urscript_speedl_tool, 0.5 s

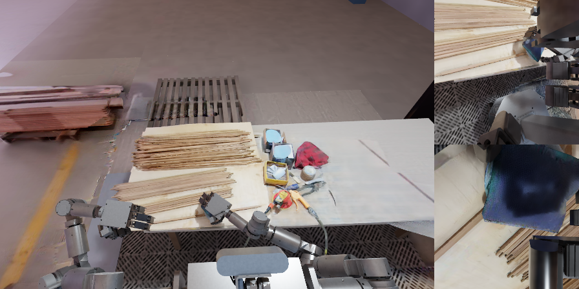R -21 1176 583, 9 97 24, 37 19 -91, 108, tips -58 -36 150, -98 -162 147, -68 -174 144, -6 -89 63. L -341 945 390, 9 100 3, 95 -9 31, 45, tips -57 82 129, -63 133 123, -41 159 128, -11 105 33. Camera 1239, -1 74 67, 100 1 0

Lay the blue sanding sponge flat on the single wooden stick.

speedl(in_tool([-0.117, 0.028, -0.005, 0.04, 0.00, -0.07]), a=5) # right
rq_move(64) # right
set_thumb([0.000, -0.002, -0.001]) # right
set_index([0.000, 0.000, 0.000]) # right
set_middle([0.000, 0.000, 0.000]) # right
set_ring([0.000, 0.000, 0.000]) # right
speedl(in_tool([0.000, 0.000, 0.000, 0.00, 0.00, 0.00]), a=5) # left
rq_move(159) # left
set_thumb([0.000, 0.000, 0.000]) # left
set_index([0.000, 0.000, 0.000]) # left
set_middle([0.000, 0.000, 0.000]) # left
set_ring([0.000, 0.000, 0.000]) # left
